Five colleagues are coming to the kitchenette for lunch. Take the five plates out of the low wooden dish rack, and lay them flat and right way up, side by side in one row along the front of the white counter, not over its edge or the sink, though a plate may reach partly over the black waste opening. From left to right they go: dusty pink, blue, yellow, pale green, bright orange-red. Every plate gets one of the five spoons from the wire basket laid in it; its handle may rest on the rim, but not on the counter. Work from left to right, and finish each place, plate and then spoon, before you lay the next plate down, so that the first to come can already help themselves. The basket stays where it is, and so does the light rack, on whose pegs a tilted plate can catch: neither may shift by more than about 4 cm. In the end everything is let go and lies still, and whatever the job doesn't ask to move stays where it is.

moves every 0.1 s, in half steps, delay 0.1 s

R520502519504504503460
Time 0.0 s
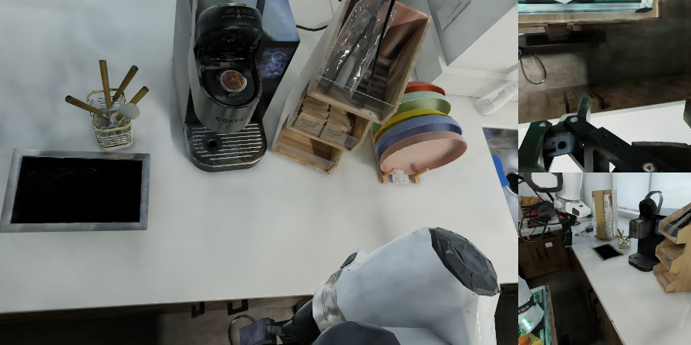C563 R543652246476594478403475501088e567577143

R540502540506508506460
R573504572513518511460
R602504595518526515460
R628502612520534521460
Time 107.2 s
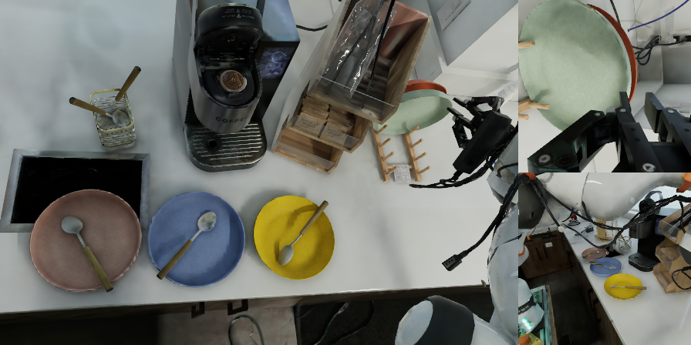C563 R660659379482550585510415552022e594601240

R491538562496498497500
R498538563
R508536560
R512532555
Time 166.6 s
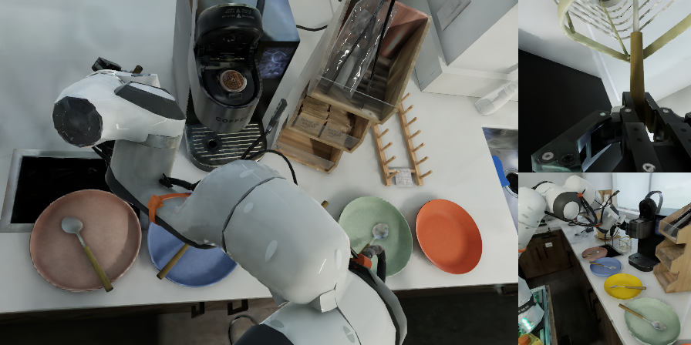C563 R477682380509568572415467542014e544602249

hold
hold
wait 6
R500482496
R501466490
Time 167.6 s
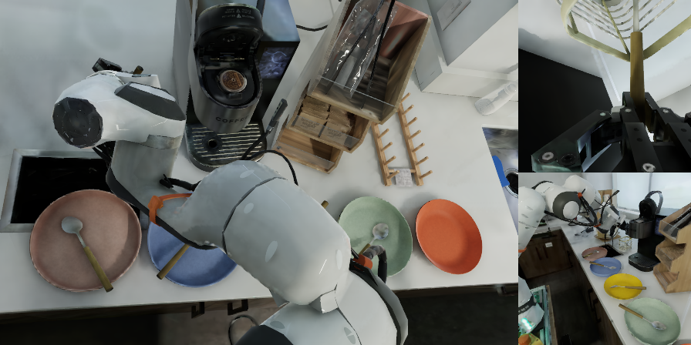C563 R478682380509568572415467542014e545601248

R501450486
R503444480
R503438473
R505436468493500499490
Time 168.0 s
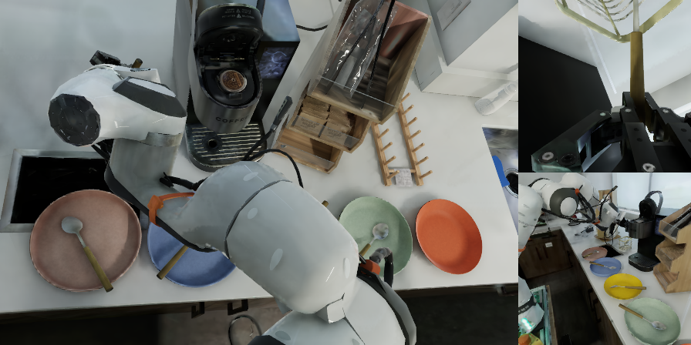C563 R477674379509566574415466541014e545599246

R508430464493500499490
R508426461492500498490
R509420458492500498490
R510416456491502496490
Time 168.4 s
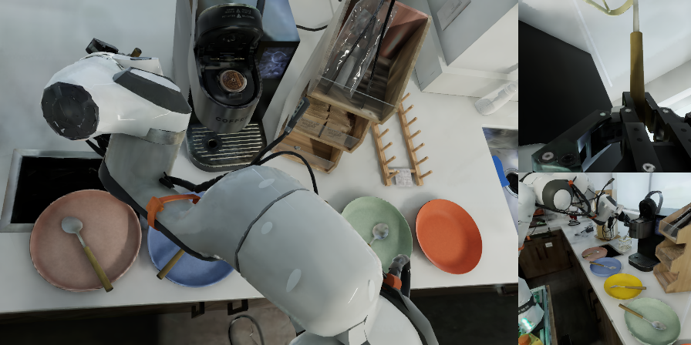C563 R477661376507566575416464540014e547592240

R509408454491502496490
R509402454493500495490
R524396444490508503490
R540394435489516508490
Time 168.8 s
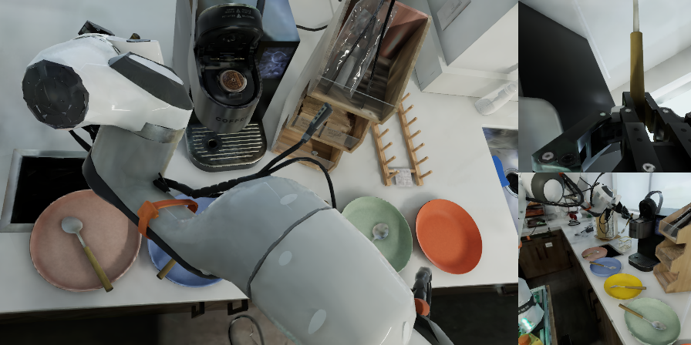C563 R478645371508566574417463541014e549585233

R578414409486528519490
R608432389482538526490
R638464372481544528490
R652484365482548530490
